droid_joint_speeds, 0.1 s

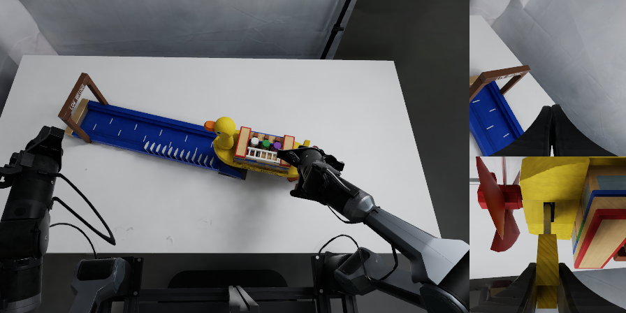R joints 54 78 -41 -47 42 -99, 295 -209 151, 62 -13 -77, 22 97 1, 14. L joints -1 40 -50 18 35 -63, 246 349 356, 93 22 -31, 37 -65 67, 0. Camera -6 2 851, 38 -2 -92, -1 -100 2

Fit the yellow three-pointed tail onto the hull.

[0.02, 0.08, -0.07, -0.02, 0.00, 0.03, 1.00, 0.00, 0.00, 0.00, 0.00, 0.00, 0.00, 1.00]
